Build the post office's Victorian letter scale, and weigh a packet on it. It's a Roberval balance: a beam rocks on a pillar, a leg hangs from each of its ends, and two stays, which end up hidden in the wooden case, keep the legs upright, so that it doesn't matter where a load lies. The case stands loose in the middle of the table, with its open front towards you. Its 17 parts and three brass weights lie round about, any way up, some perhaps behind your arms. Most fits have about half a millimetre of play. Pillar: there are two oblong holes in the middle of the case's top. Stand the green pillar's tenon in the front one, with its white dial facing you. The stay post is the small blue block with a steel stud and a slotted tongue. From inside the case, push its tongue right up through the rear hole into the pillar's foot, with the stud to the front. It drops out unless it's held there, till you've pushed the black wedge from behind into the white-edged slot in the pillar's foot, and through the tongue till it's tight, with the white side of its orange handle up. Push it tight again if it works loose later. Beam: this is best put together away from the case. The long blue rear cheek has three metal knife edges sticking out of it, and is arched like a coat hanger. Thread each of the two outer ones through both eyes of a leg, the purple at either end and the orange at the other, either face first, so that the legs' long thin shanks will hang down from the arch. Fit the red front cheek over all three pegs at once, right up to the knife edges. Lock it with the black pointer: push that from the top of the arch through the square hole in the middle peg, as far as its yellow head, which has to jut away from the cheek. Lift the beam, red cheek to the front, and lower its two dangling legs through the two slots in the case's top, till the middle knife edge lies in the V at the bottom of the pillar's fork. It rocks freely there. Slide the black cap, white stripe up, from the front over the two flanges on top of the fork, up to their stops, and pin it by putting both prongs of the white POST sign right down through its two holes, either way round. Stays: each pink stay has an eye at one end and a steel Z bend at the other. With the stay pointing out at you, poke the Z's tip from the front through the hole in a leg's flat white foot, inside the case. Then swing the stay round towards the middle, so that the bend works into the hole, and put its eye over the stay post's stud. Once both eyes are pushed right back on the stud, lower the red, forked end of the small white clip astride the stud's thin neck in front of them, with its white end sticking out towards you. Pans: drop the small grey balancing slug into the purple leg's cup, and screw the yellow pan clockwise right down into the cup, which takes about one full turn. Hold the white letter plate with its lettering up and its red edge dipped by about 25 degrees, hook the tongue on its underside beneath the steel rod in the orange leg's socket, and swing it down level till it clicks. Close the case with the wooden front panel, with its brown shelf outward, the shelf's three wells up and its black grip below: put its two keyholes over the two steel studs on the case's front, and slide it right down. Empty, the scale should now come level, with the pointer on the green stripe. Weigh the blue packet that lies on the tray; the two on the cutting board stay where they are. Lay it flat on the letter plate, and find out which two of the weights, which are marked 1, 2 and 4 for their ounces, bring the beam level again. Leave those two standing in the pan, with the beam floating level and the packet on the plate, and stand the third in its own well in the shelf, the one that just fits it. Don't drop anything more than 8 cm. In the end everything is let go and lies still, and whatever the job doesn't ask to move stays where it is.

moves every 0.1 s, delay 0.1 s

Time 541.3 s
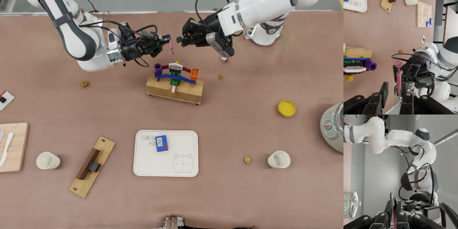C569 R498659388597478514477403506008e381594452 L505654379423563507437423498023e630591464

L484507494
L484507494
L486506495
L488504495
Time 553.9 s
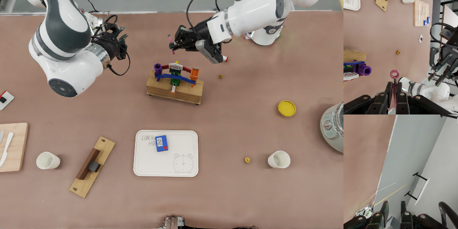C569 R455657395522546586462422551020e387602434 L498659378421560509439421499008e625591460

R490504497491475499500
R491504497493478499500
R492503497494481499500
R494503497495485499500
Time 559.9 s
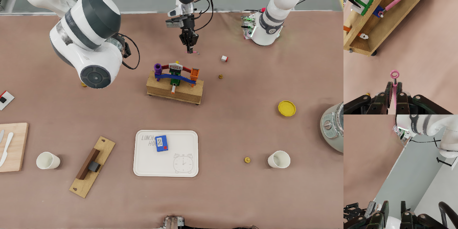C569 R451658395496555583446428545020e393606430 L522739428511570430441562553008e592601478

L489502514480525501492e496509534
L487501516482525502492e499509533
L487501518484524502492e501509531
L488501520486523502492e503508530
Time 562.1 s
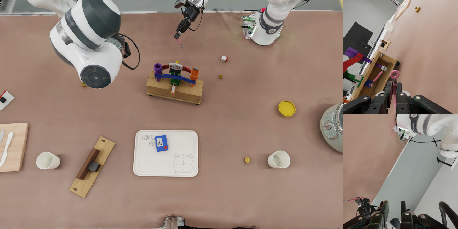C569 R451658395496555583446428545020e393606430 L504734447447532422468578554008e594608502

L507506499
L504504500
L501503500
L501502500
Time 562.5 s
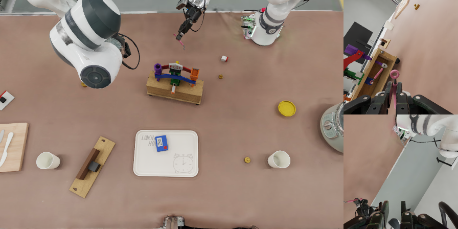C569 R451658395496555583446428545020e393606430 L506736447447532422469579553008e595608503

L501502500
L501502500
L501502501
L501502501
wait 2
R499500500498496500540 L503501493498502498492
R498501501497492500540 L506501486495504497492
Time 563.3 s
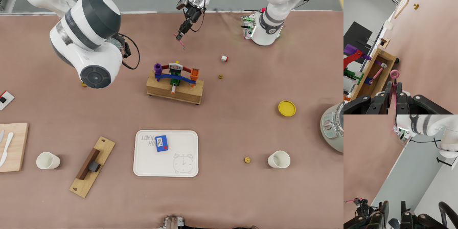C569 R451658395495555583446428545020e393606430 L506736447447533422470579554008e595608503

R497502502496485500539 L510500475491508495492
R496503503495481499528 L514500467488511494492e493499491
R497505503494475499516 L518499458484514492492e490501491
R497506503493471498505 L521499451481515491492
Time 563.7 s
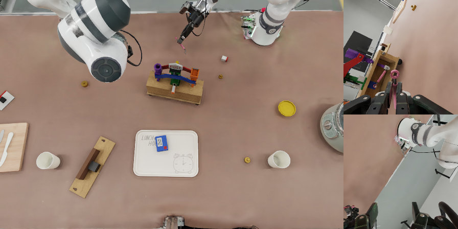C569 R449659395484559579440430540057e396607431 L508736440441529424479585549008e594608502

R498507503493469498500 L523498445480516491492
R499507504494468498500 L523497443478517491492
R500508504495467499500 L521498446479517491492
R501509503496467499500 L519498449479517491492
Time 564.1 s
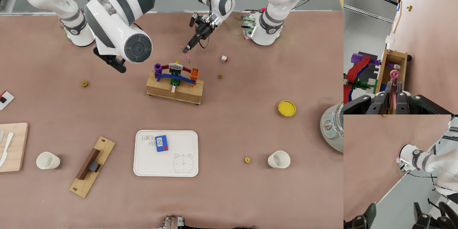C569 R448662396461565565430433525060e401608433 L514735424430521431495594533008e589611502

R503511503496467499500 L516499456481515492492
R505514503496467498500 L513499460483514494492
R505516503497467498500 L510500466485512495492
R504518505497466499500 L508501470487511496492
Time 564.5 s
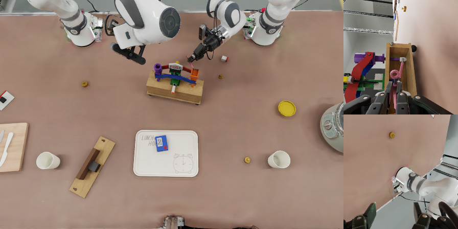C569 R449664396442568544425434503060e405608437 L520735410422515439508599515008e582618505

R503518507498466500500 L505505475491508497492
R503517508498466500500 L502507478494505498492
R502516509498465501500 L498510481496503499492e479534507
R502516509498465501500 L494513483e479534505
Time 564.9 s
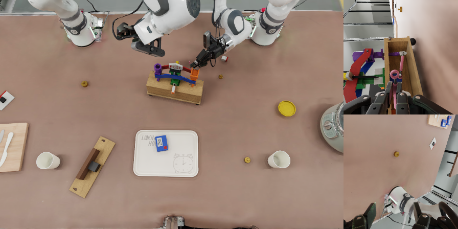C569 R453670396430568520429433479060e408607442 L523736403418513444512599506008e576628508

R503517509498465501500 L491514486
R503518509499465502500 L491515487
R504519509499465503500 L493512489
R505520508499465504500 L495508492e490519501
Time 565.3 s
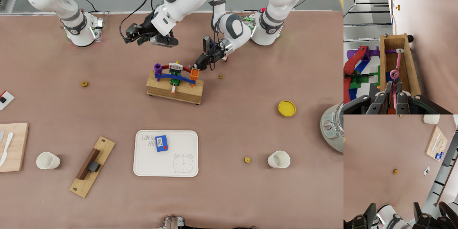C569 R459677397426566490444430455060e407604449 L521739399418513445513599504008e572635510

R506521508499465504500 L496505495e494515503
R508521508499464505500 L497503498
R509521507499464505500 L497503500
R510522507498465506500 L497502501
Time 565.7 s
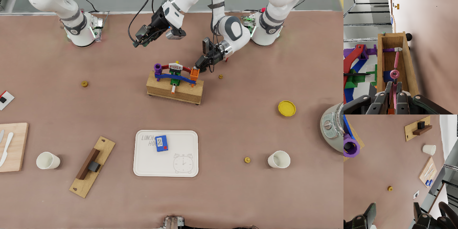C569 R464683398429563467463428442060e407603453 L521740397418513445513599504008e570638511

R511522507498465507500 L497502501
R512523508498465507500 L497502501e500511509
R514524508498465508500 L498502501e501512510
R514524508498465508500 L498502501
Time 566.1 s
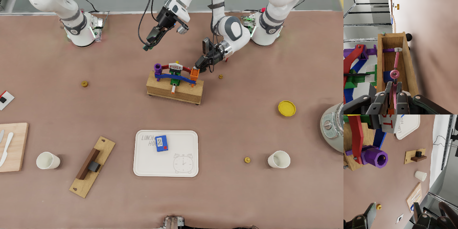C569 R472691398441557443490424435060e407602457 L521740397417513445513599505008e570639511

R515524508498466509500 L498501500
R516524508498466509500 L498500498
R517524508497466510500 L499499497
R518525508496466511500 L499499497e501511509
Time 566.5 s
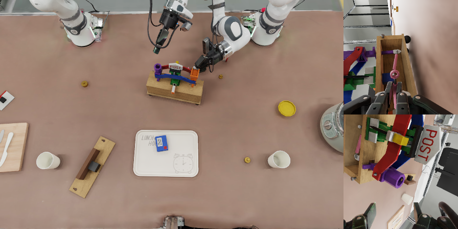C569 R480699399459550424519423439060e407602459 L521741398417514446513599505008e571641513

R520527509496466511500 L500498497e502511509
R521530510496467512500 L499498498
R523533510496468512500 L499498498
R524535510495468512500 L500498498
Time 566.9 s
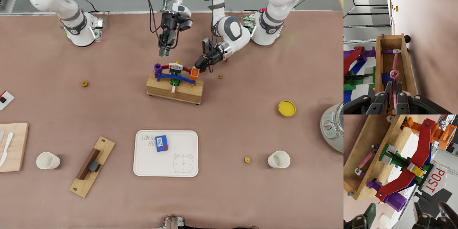C569 R490706400483542411545423455060e408602460 L521741398417514446513599505008e571642515

R523535510495470512500 L500498497
R522535510495472512500 L500498497
R518531509495475511500 L500498497e502509508
R516528509496478510500 L500498497e502509509
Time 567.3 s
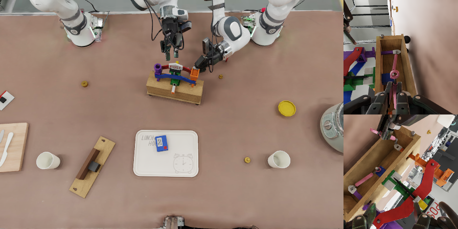C569 R499715401508534406564426478060e412605458 L521741398417514446514599505008e571643515

R511524508497481509500 L500498498
R508520507497484508500 L500498498
R504516507498488506500 L500498498
R501513507499490505500 L500498497
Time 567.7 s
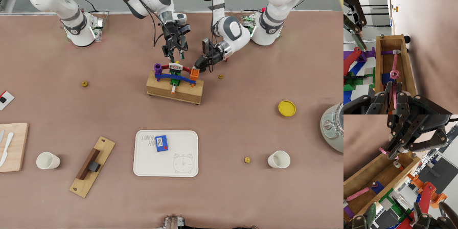C569 R506721402523530407572430495060e415607457 L520741398417514446514599505008e572644517

R497510507500493504500 L500497497
R494508506501496503500 L500497497e501506505
R492506505502498503500 L500497497e501506505
R491505505502498502500 L500498498
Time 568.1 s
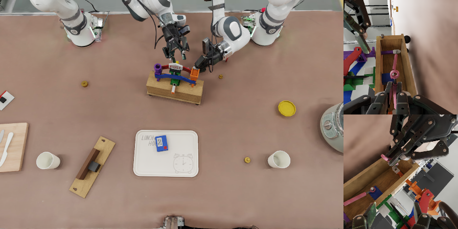C569 R508722402527529408573432500060e416608456 L520741398417514446513599505008e572645517

R491505505502498502500 L500498498
R491505505502498502500 L500498498
R491505504502498502500 L500498497
R491505504502498502500 L500498497
